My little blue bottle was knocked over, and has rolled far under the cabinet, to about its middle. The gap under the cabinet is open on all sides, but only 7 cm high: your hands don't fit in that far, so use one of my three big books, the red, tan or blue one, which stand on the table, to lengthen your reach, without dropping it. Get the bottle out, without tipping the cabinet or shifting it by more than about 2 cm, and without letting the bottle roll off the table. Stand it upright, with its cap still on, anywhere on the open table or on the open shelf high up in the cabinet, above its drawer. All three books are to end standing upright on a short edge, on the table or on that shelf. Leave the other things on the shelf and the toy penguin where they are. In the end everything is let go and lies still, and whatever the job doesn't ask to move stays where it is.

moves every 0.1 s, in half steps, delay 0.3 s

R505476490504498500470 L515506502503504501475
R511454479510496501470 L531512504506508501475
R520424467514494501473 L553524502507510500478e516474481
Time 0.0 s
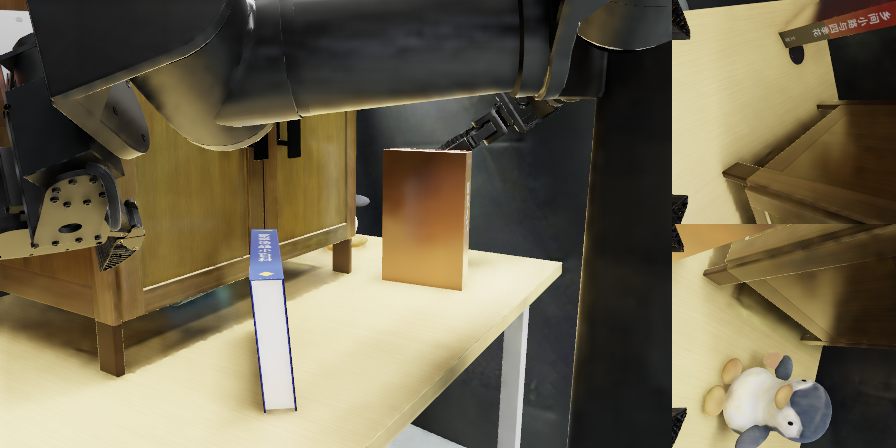C511 R549537564420557515517497599106e643468485 L434542381455559568583498556105e546481340

R526408458517492501486 L564528505509512499489e516466473
R519410444522490501500 L575536503509516499500
R514422435523492500500 L576534505510516501500
R495448416526490500500e517428433 L575534503510514501500e505482485
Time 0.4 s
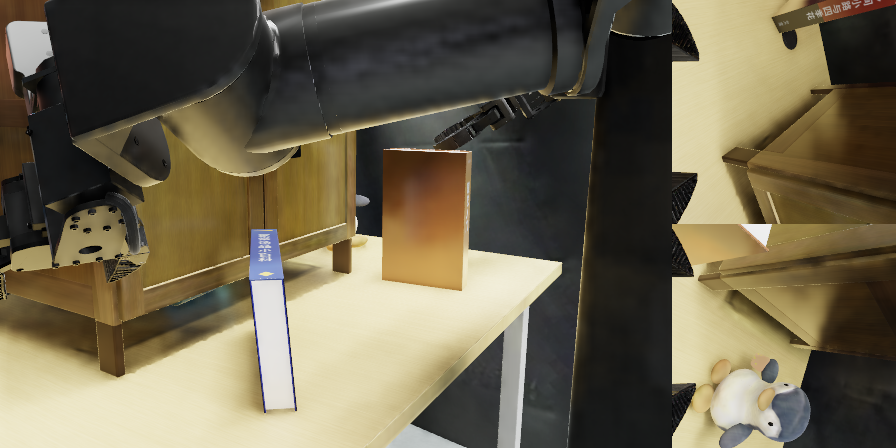C511 R551526560419555517514490599077e646463479 L441543382458554573586498551081e548479338

R482468406529488501500e514424442 L574534506510516501500e497482480
R470494382524486501500 L576536505509516499500
R463502379525488503500 L572534507511516498500
R459502380526488505500e496452455 L562532513510514501500e486504497
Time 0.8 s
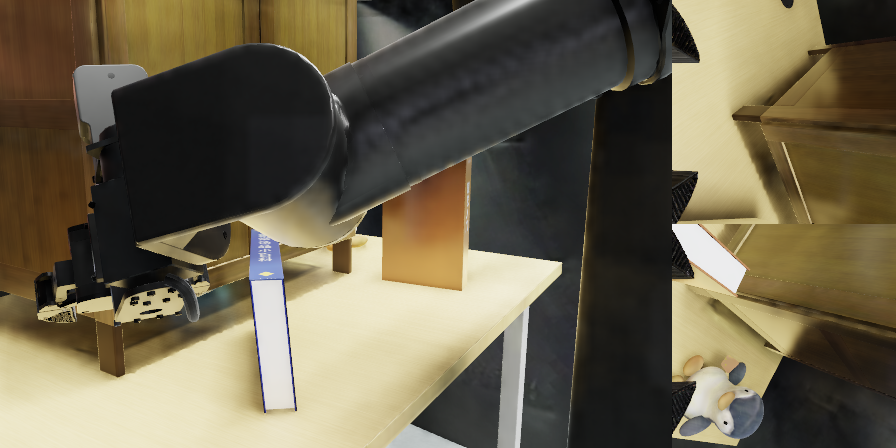C511 R552512546417551522507471595076e649451465 L455549384466548581591497540080e550476336

R457502381526488505500e502448473 L552530520508512502500e481506495
R464518388525484503500 L546532526507512500500
R467528405528486504500 L539534530507510500500
R479556440533486503500e498528513 L533532534507510500500
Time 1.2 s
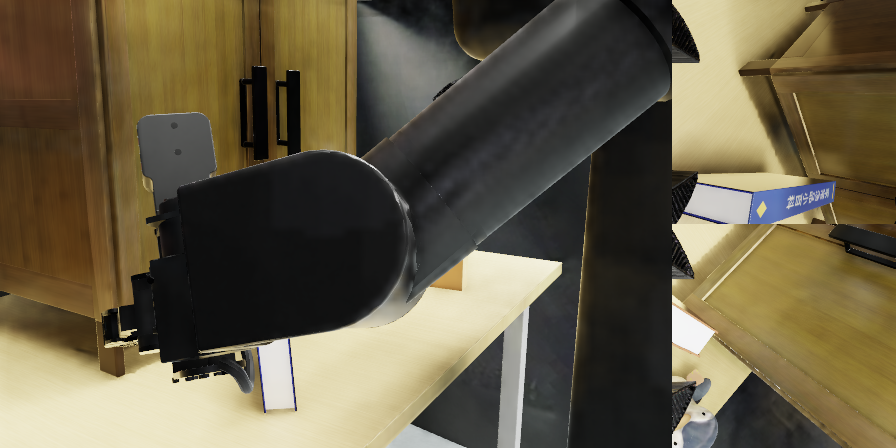C511 R545512524414545525499450587076e649443454 L469555386475542587595495530080e548476336

R482572464534486505500e507548545 L534532533507510500500e476522510
R489594479537482503500 L533532534507510500500e471522511
R490600487537482503500 L534534533507510500500
R493606497539482502500e487580567 L533532534506508501500
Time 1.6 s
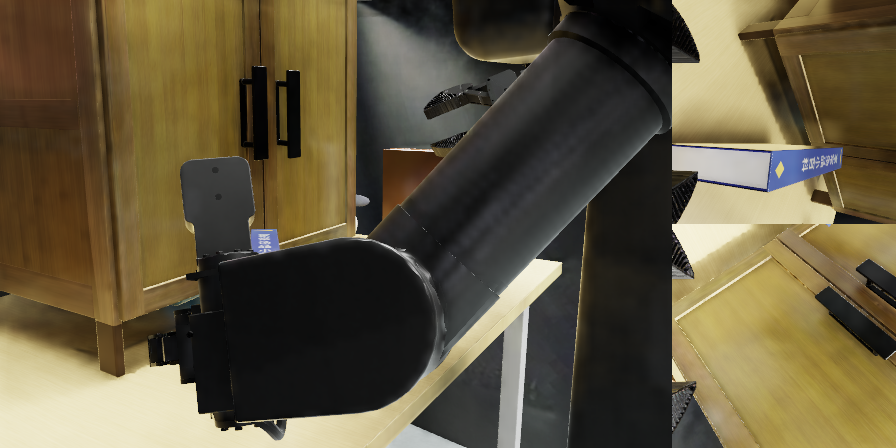C511 R539520508411537525491431572076e647444452 L477561391482538591597495522080e545480338

R492604498540484504500e485576575 L530530533506508501500
R490606492540482504500 L524524528506508501500e470522516
R490606492539482502500 L518520522506506501500e470518512
R490604499539484502500 L509512511
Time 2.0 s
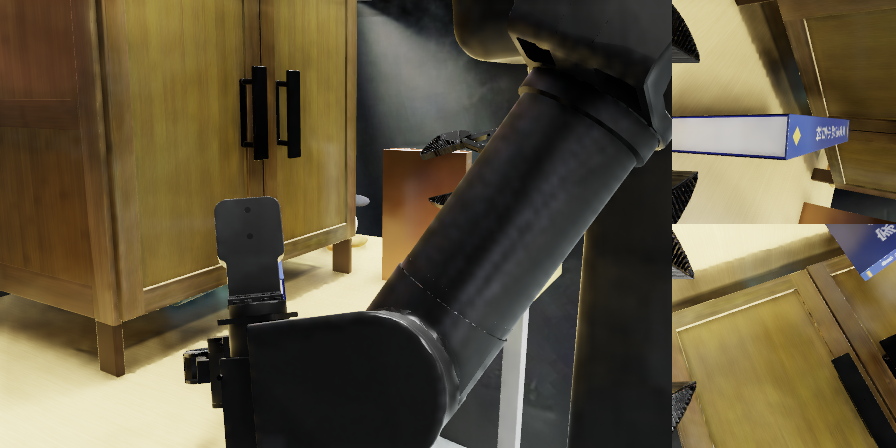C511 R538540506407528523485413547076e645459463 L484568397487534593599495515080e540485342

R490598499537484503500e449574548 L503506505
R492582498530486503500e455560544
R492566495524488501500
R493536497512494500500
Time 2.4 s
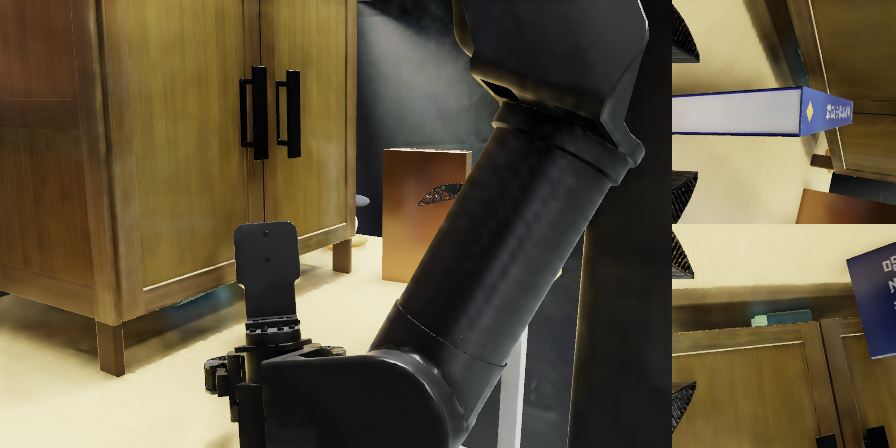C511 R537560505404520519483403517076e638474471 L487571401490531595599495512080e536488344

R496512500 Le495496491
Le495496491
hold
hold
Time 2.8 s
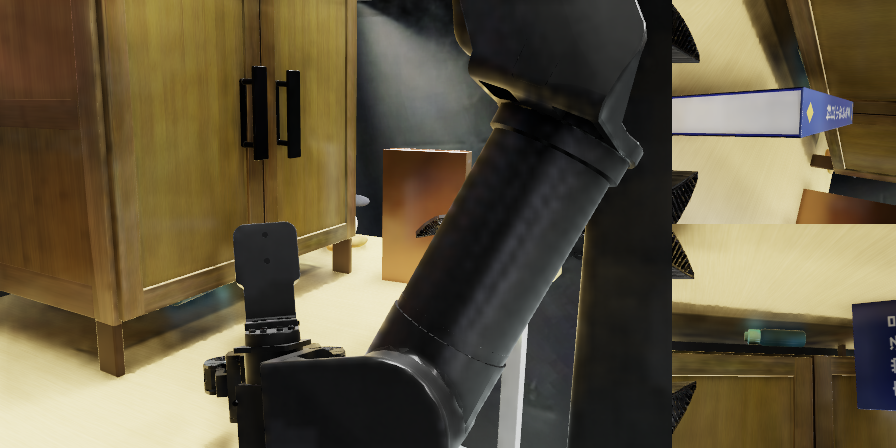C511 R536571504403517515483401503076e631482477 L487571401490531595599495512080e536488344

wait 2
L499482506492500498500
L495464510486500497500
L499436517479504496500
L496426521474502495500
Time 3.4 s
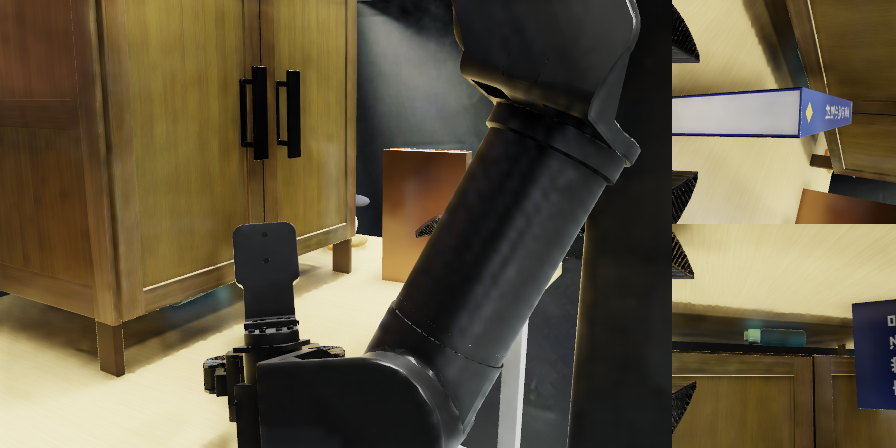C511 R536571504403517515483401503076e631482477 L486571401490532594599495512080e536486342

L496416528472504496500
L498420532471504495500
L496436543472504496500
L494452551472504496500
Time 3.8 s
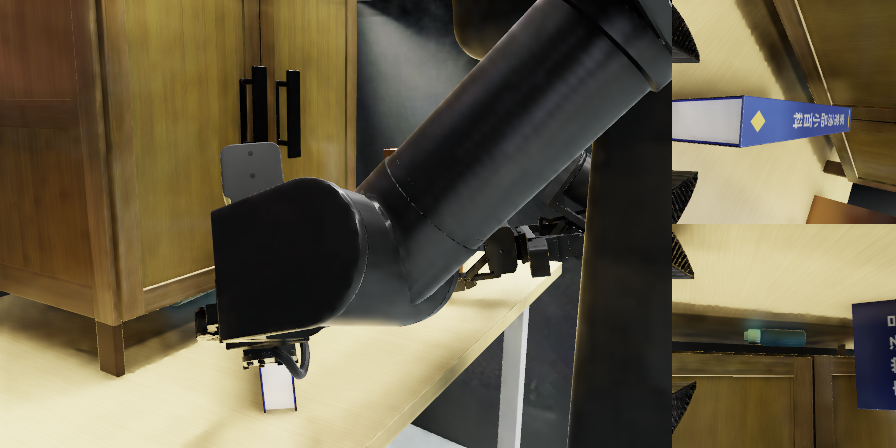C511 R536571504403517515483401503076e631482477 L484560405492547588599493513080e545472331

L494474563472504496500
L492486571471506499500
L493492580473506498500
L489492582474504500500
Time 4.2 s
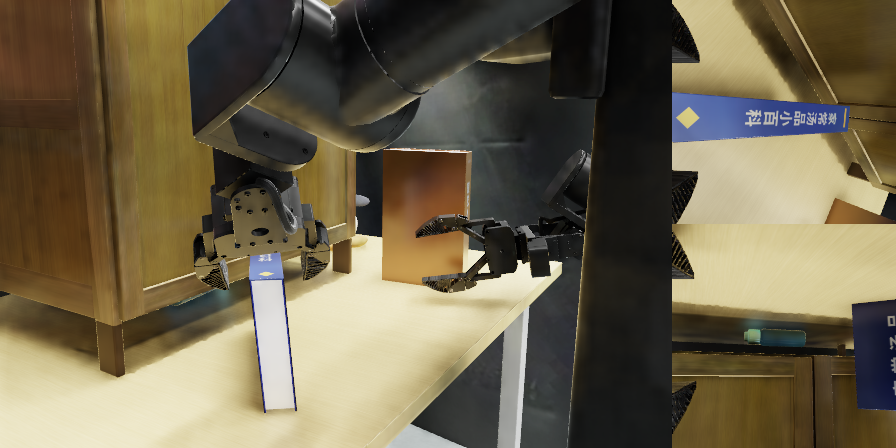C511 R536571504403517515483401503076e631482477 L483550412495566575599491514080e546463325

L490492583474504500500
L491492585475506497500
L489492585476506499500
L487492581477506500500
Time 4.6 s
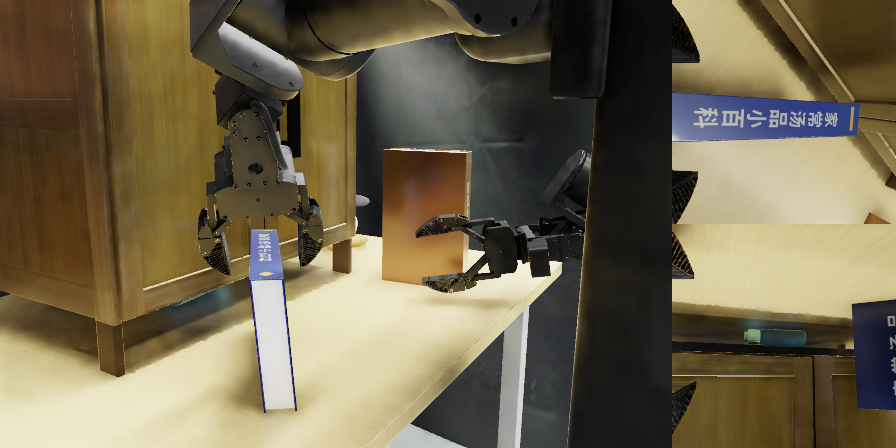C511 R536571504403517515483401503076e631482477 L482551425499582558599491514080e532474329

L488494568485508502500
L490492541491504501500
L495498526487500498500e543550596
L506502517487500498500e542542580
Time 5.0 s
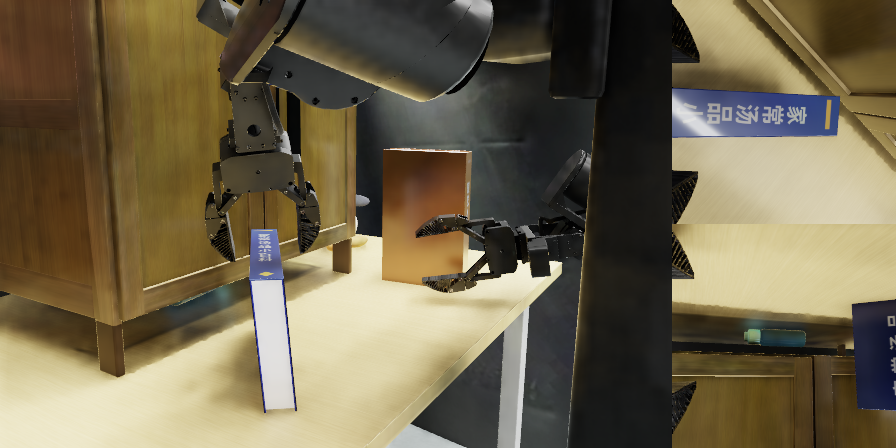C511 R536571504403517515483401503076e631482477 L480551439502591542599492513080e510491345

L510502517490500499500e530530564
L514498515494502499500e518518541
L512500509
hold
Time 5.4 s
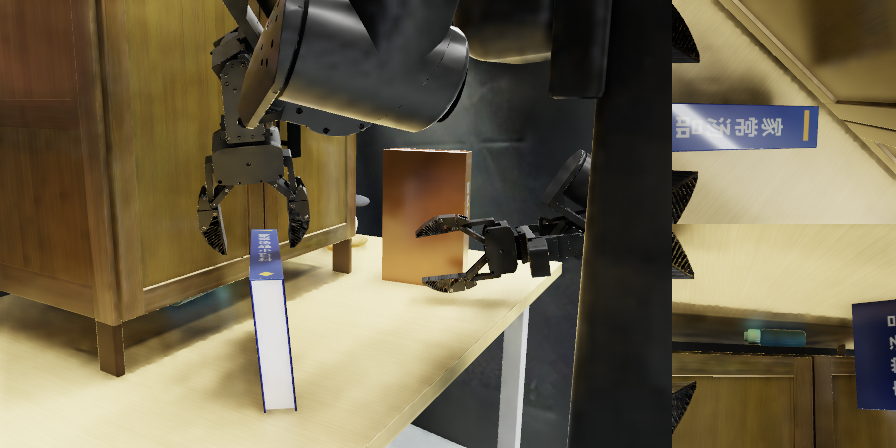C511 R536571504403517515483401503076e631482477 L478551442502592538599492513080e510496355

hold
hold
L500514507494500501486
L499530510488502500486
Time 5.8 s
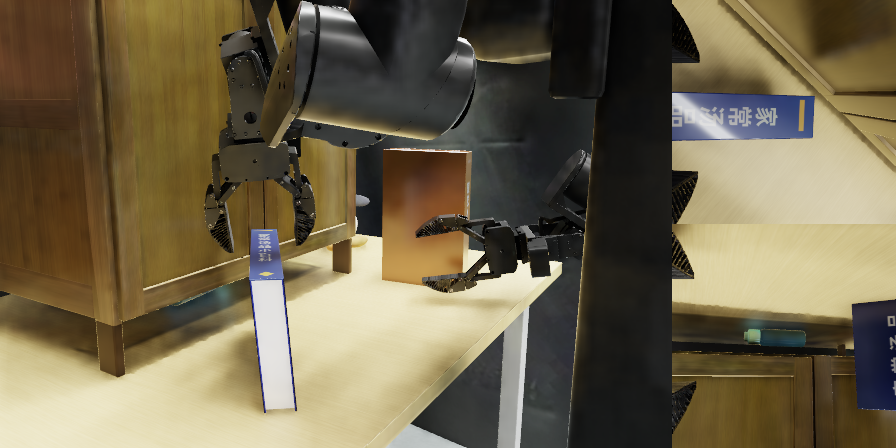C511 R536571504403517515483401503076e631482477 L480551443503593536599492513080e512498360

L506542513485502498489
L500544512483500499500e504514552
L504542514485502498500
L502536511486502497500
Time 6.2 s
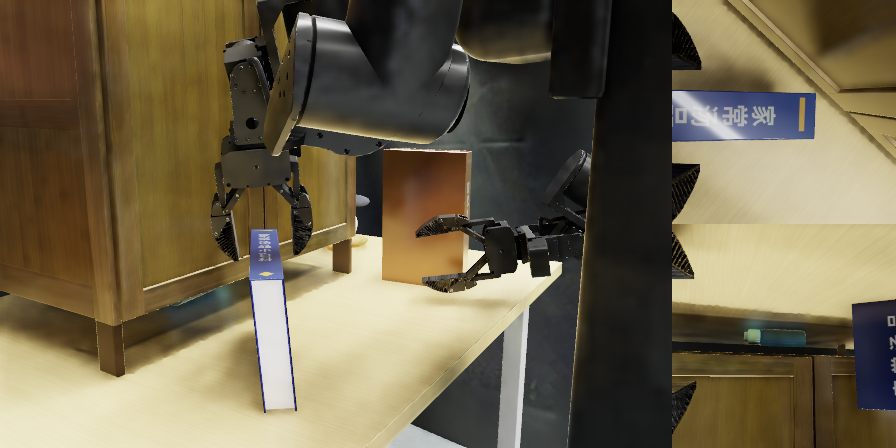C511 R536571504403517515483401503076e631482477 L480554445503595531599493512069e511500364

L499524506490500499500
Re502498515 L499516506e530506526
Re502498515 L501508502497500499460e533506515
L507506496498498497460
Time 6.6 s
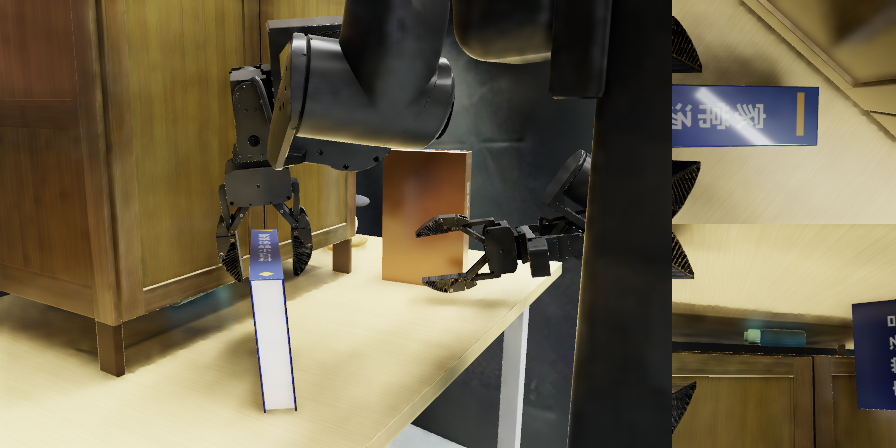C511 R536571504403517515483401503076e631482477 L480562447505598521599492512067e511502372

L500502496499500498460
L502502499500500500461
L502502499500500500467
L501502497500500500467
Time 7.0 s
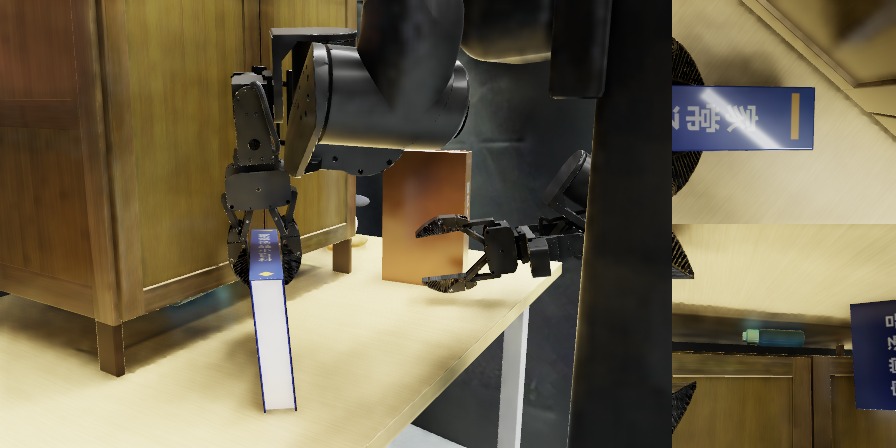C511 R536571504403517514483402503076e631482478 L480563447505598520599492512037e514502375

L499500498500500500466
R504476500490502499500 L501490490503500501490
R511452498479504496500 L502480480
R517420494466506495500 L502464466512496504490
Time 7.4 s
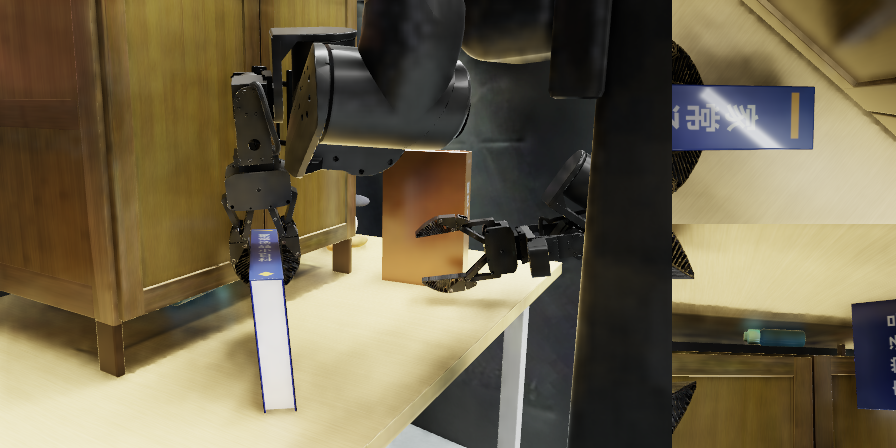C511 R536571504403517515483401503076e632481478 L480563447505598520599492512035e515502374

R522402494458508493500 L503454456521494508490e584482427
R525388491455506492500 L509446438531494509490e628460400
R526384493453506492500e562386516 L512446427537490510490
R526384493453506492500 L505442420538488512490
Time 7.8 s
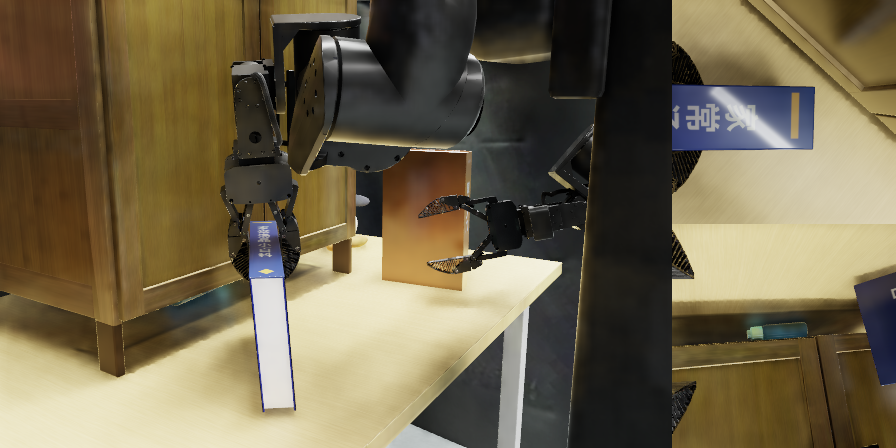C511 R538560504404524515480405523076e640472479 L480559443502597525599494513035e519500367

R526386489453506492500 L502444416536488513490e641380404
R524402497456508490500 L488452411533482515490e620376428
R520416506457508487500 L477462409530478514490
R516440526458510481500 L467472412530476514490
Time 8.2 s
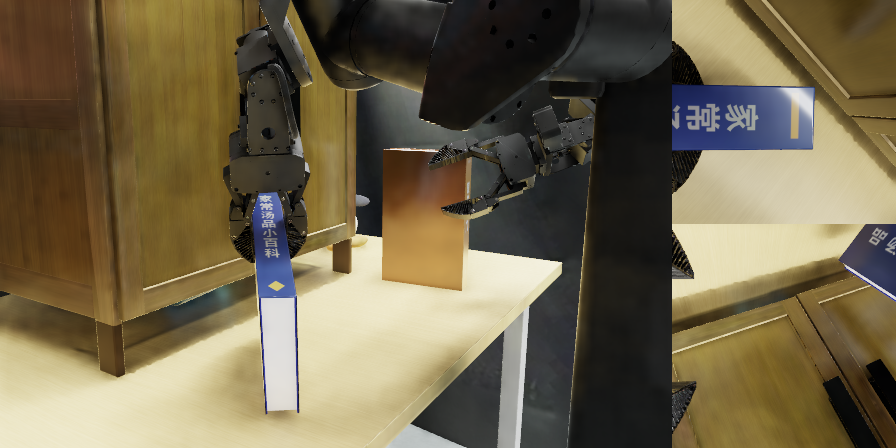C511 R543538504407534511477420556076e651451481 L482548432494586551599497516035e546487349

R514460538460512477500 L459480415529474513490e545434486
R511476548462512476500 L455482415529472513490e520452479
R508482551462512476500 L456482421529474513490
R506484555463512474500 L455486431529474513490
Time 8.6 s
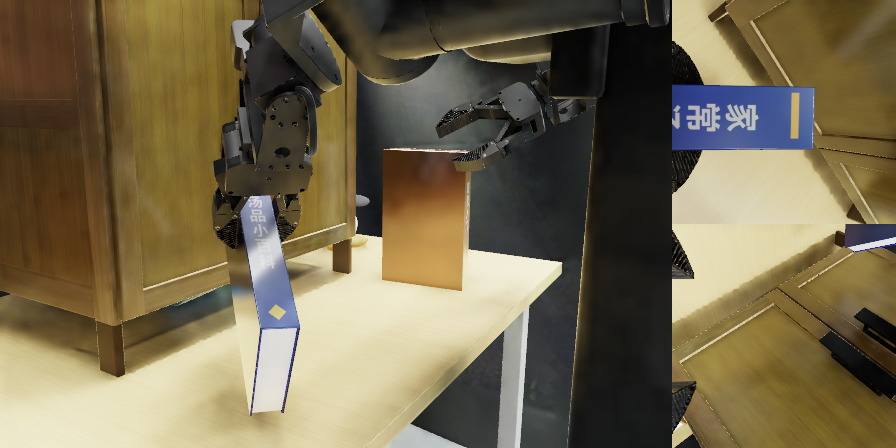C511 R546524507412547505476446580076e655432485 L478541417478569568595501531035e566468342

R506484555463510474500 L449488440528472515490e495502496
R504482556464510475500 L442488456526470519490e485510491
R503482559465512474500 L444494466521470520490
R503482559465512474500 L445498475523470519490
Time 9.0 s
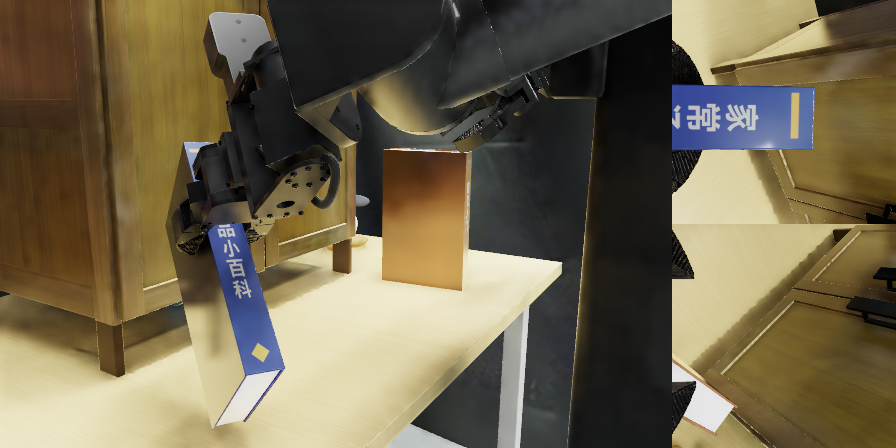C511 R549521518423563497478477595076e654423492 L469538402458551575587500549035e569463342

R501482558465510474500 L437494478523468521490e478544518
R502486553473512472500 L434494477523468521490e469544510
R501490544482514471500 L441496480523470521490
R500496519492516468500 L439500486522470524490
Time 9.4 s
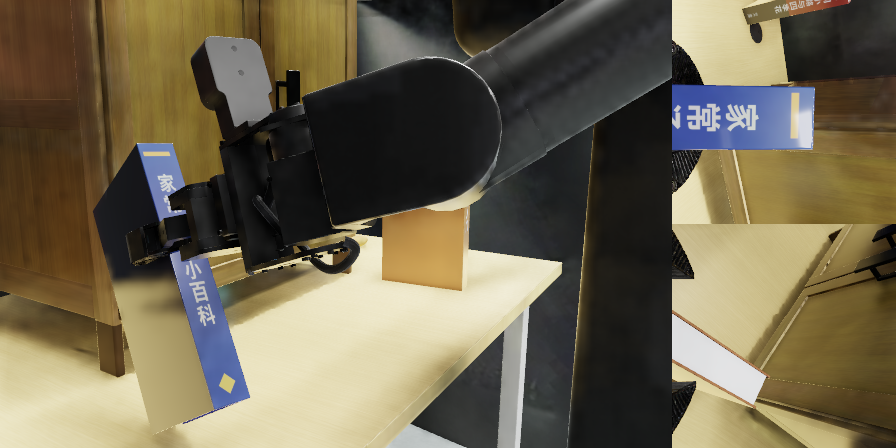C511 R551519528435574484486510599076e652420502 L458538394436534569574502567035e567469345

R499502506500516462500 L434502489520472525490e450566533
R497502488502514461500 L435506498520474528490e431568529
R494502487505514462500 L439510504516478530490
R496504486506514461500 L442516512515480528490
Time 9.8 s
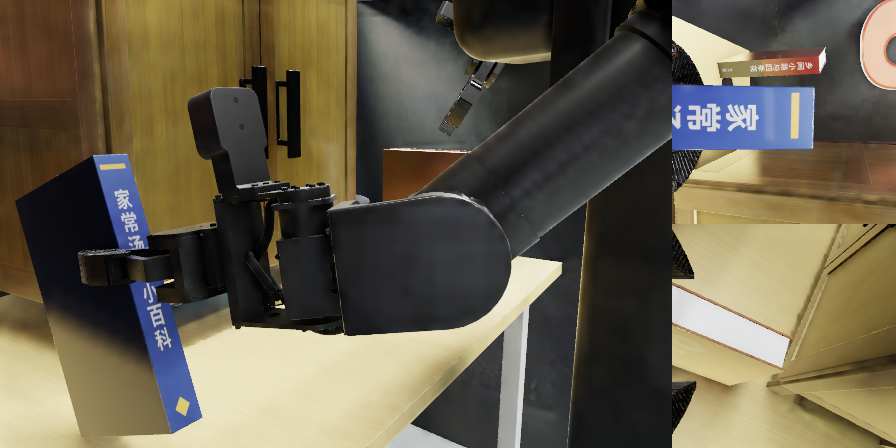C511 R552519534452585481504524597076e646421516 L447540389419514556557501582035e561480351

R496504490506514461500 L440514509515480528490
R499506491506514461500 L447506505513482525490e390554554
R503510489504516460500 L453504503510484520490e391538544
R503512486504516460500 L475498509505494511490
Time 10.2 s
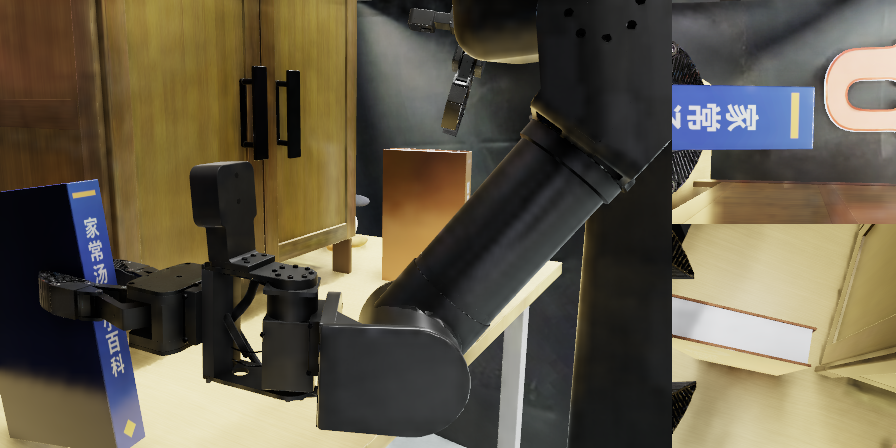C511 R552520530476596487523519596076e635424531 L436544389410494543543501590035e546493361

R503514486504516460500 L486492511
R502512485502512468500 L495486503
R502510487501510476500 L496486500e485498483
R501506494501506486500 L496486500e485498483
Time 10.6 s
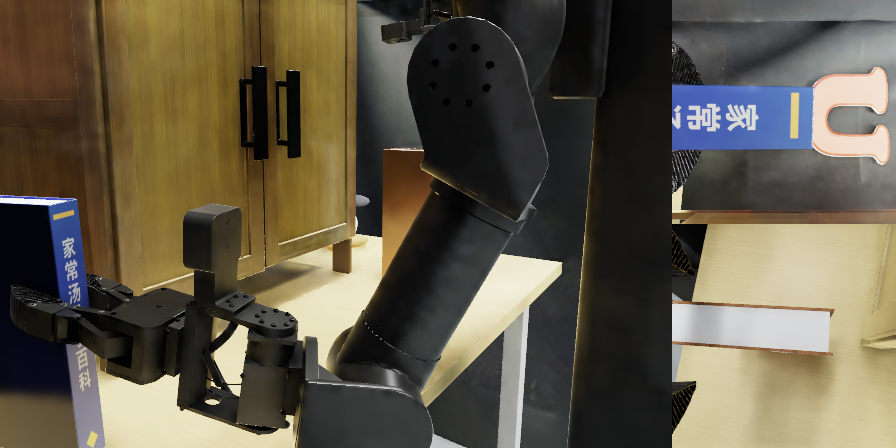C511 R553521528503600492538506592076e620427545 L430547389408483535535499594035e530501369

L499488506
L501494502
L498494497
L496494498
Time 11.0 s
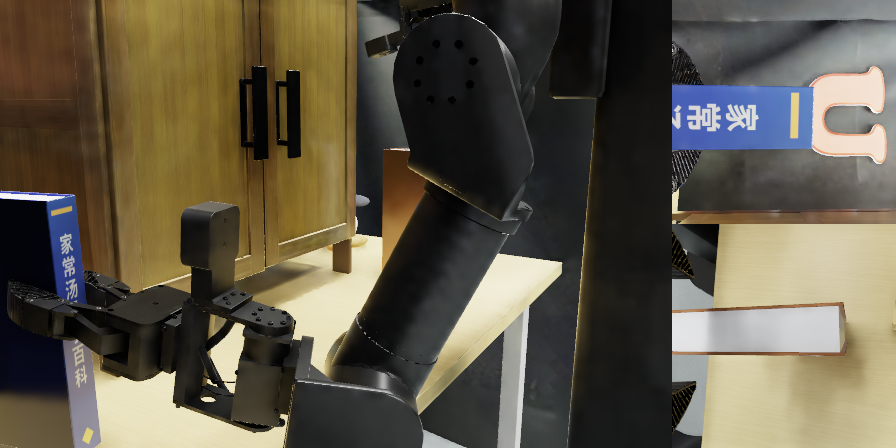C511 R553522526517598492544500590076e611431549 L429546389408482535536500593035e529500367

hold
hold
hold
hold
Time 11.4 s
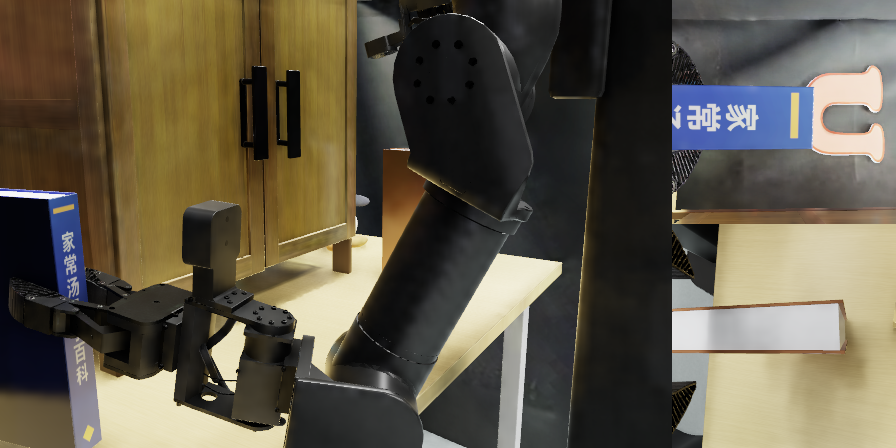C511 R553522526517598492544500590076e611431549 L429546389408482535535500594035e529500368

hold
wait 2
R501516502499500498489 L500504500
R501534502498500497489 L500506500
R500544500497500495491 L501508502
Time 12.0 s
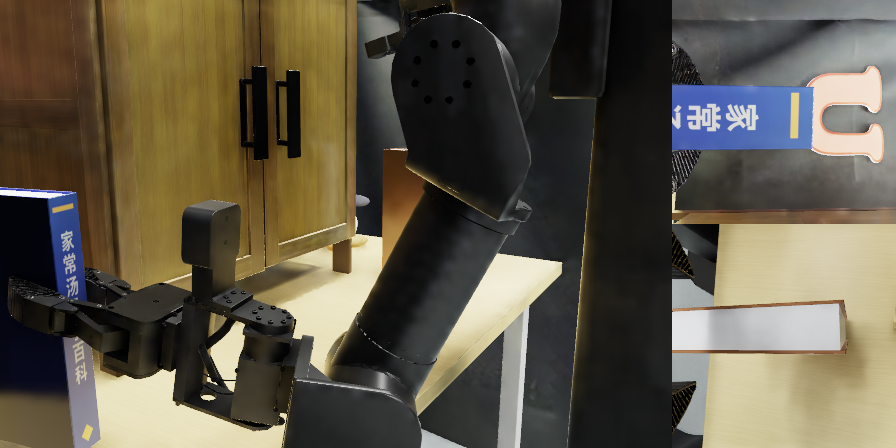C511 R553522526517598492544500590076e611431549 L429545389408481535535500594035e528500367

R499544498497500495500 L502508503
R499532498 L502506503e479502501
R502522499498500497500 L500504504e483502499
R500510500499500498460 L501504506498504501540
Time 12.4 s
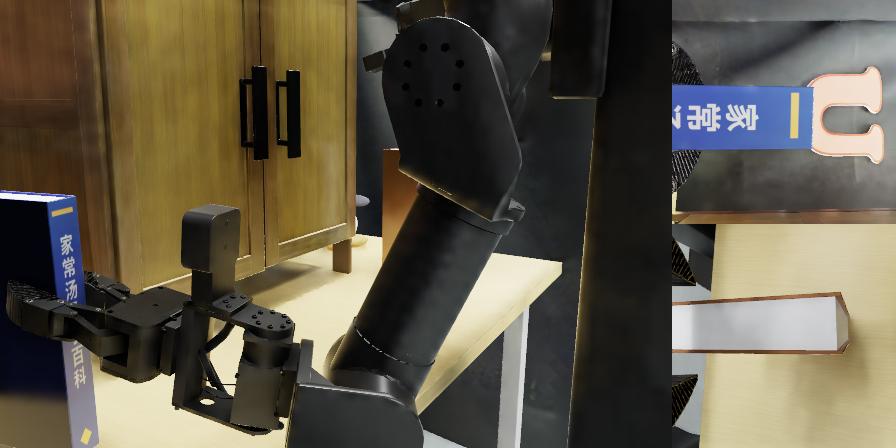C511 R553529527520598491544499590066e608433551 L429546389408481534535500594035e527501368

R499504498497500499460 L500502504498502501540
R499500498498500501460 L499506503499500498538
R500500500500500500462 L503514501500500496520
R500500500500500500465 L503510498498500497506
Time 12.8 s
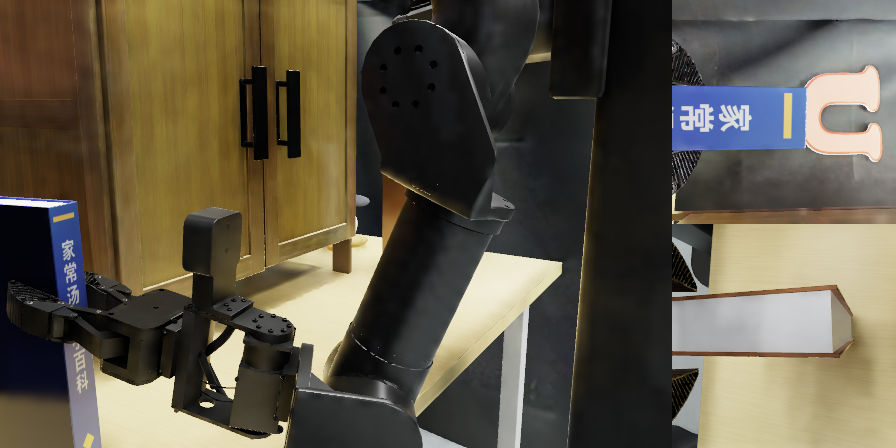C511 R553533527522597490544500590048e605435551 L429546389408480535535500594046e524501368

R500500500500500500465 L502508499
R500500500500500500464 L503504501
hold
hold
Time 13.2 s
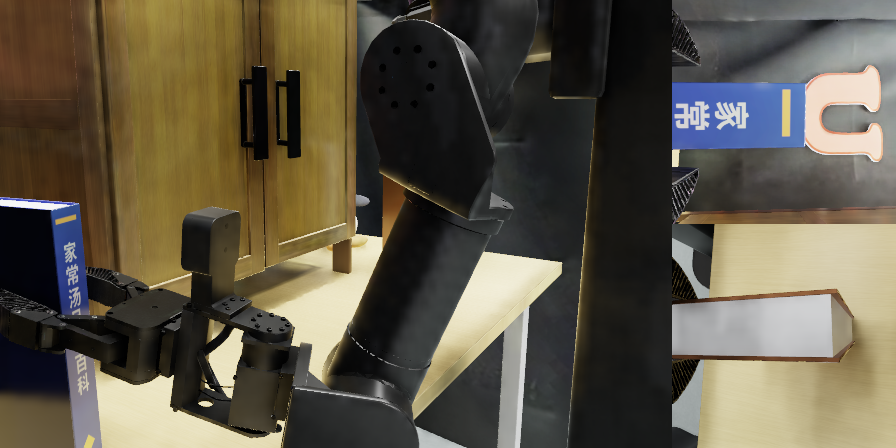C511 R553533526522597489544500590037e605435551 L429546389408481535535501594075e524501368

R502490499 L516496495500502496500
R504480500 L532492487498504492500
R511470491494508506490 L557490479495506489500
R513468483491514512490 L568488477494506487500
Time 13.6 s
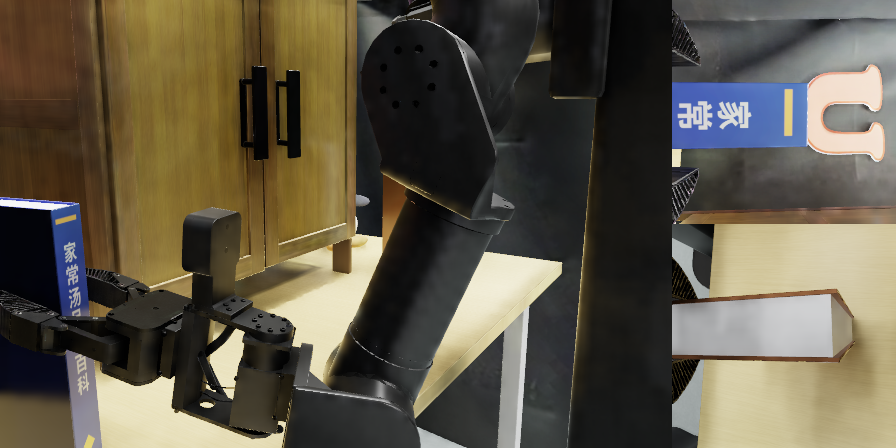C511 R553533526522597489544500590037e606435551 L429547389408481535535500594075e526500367

R521472473489522516490 L572488479497506483500
R524476466485526518490 L571488482498508482500e553434414
R531480462481530519490 L565496495507510477500e527438418
R532482461481530519490 L560508510514512473500
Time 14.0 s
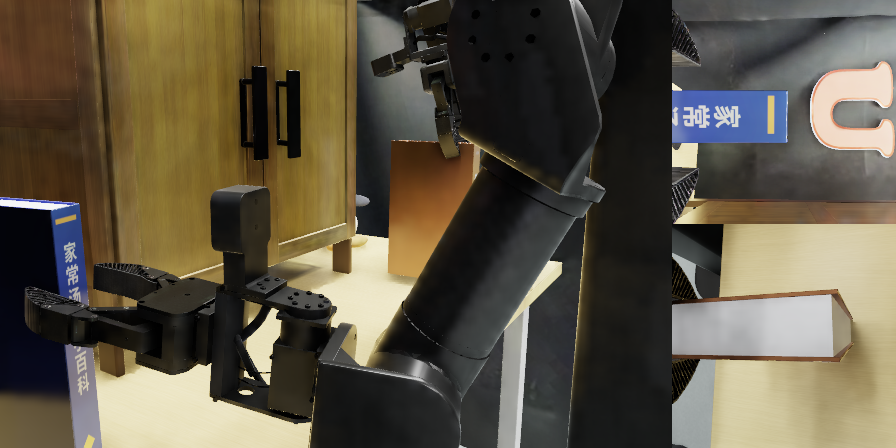C511 R556528524516597483550506586037e613431548 L439545385408490538538500593075e539493354

R534482460482532520490 L553516526522514470500
R533482458480532521490 L548518529527514467500
R533482458480532521490 L545520531527514467500
R533482458481532519490 L547520534527514467500
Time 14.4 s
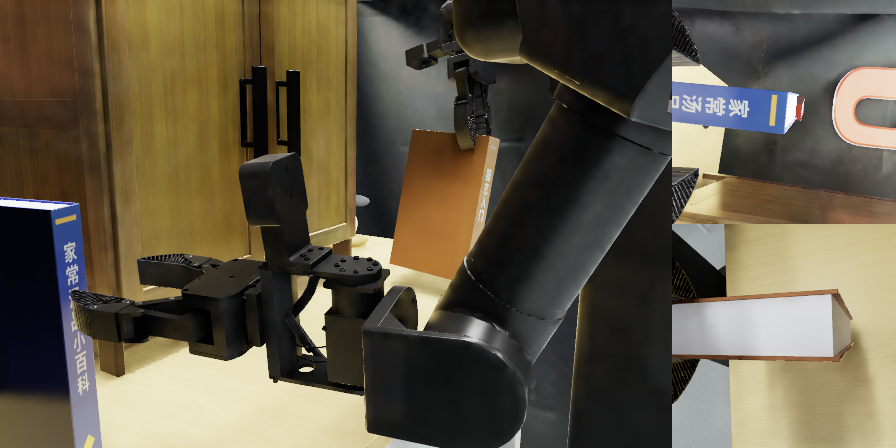C511 R562525516498595470565524572037e630423537 L450545384410502543542487590075e545482340

R530484458481532519490 L545520531527512467500
R528484457480530521490 L545518531528512469500
R520496460482530525490 L546520533528512469500
R511510465485532526490 L545522535527512467500
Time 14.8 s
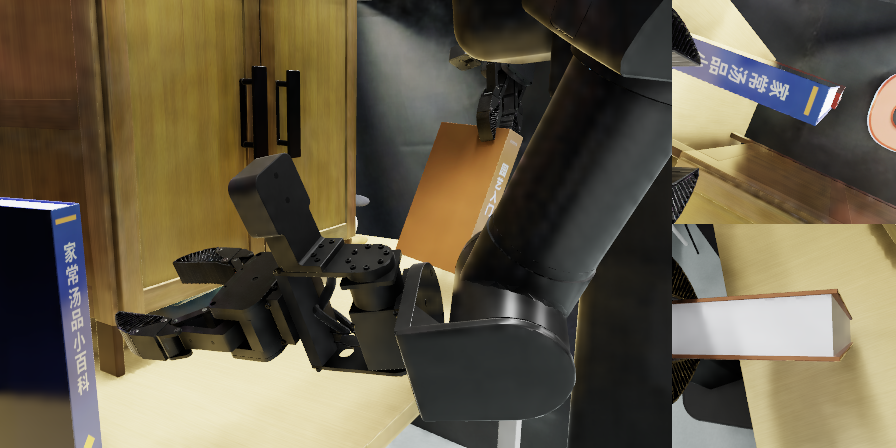C511 R570522509477589460574542552037e644418519 L459549389415513552543460581075e545475333

R501528471487532529490 L544524541528514466500
R493538474488532531490 L542524545529514468500
R487544475489532532490 L541528548528512469500
R487544475491532531490 L539528551528512469500
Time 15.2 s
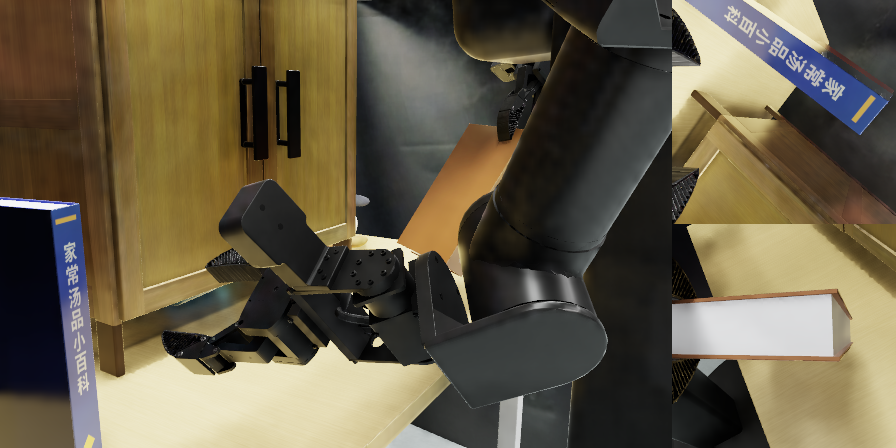C511 R574524501455579458574559532037e652420500 L467553395424520562537436567075e542471328

R484548477491530531490 L537528552528512469500
R483550480492530533490 L536526551528512469500
R477556486495528534490 L538528550528512469500
R473562491497526533490 L538530550528512469500e488524515
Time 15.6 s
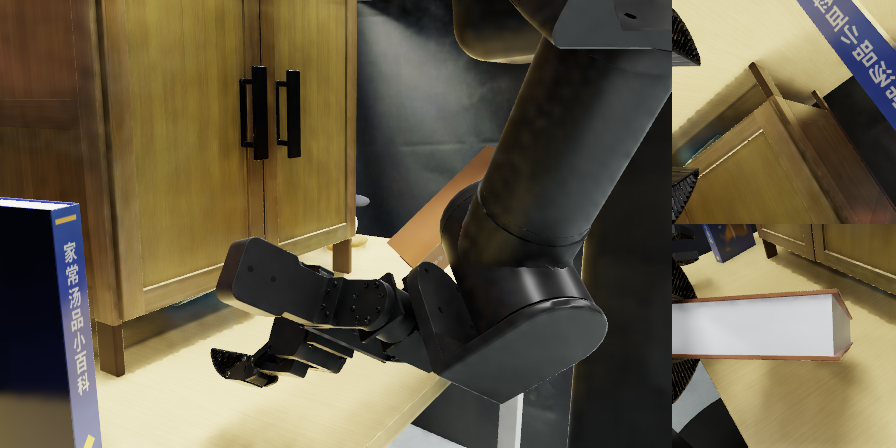C511 R574534497432565466565575513037e655431484 L475559404435523572524416549075e539471327

R467568499499522533490 L535530549526512470500e488528519
R464570503500522535490 L530528545524512471500
R462574507501522537490 L523522537520510476500
R462574507502522534490 L522520531516508481500
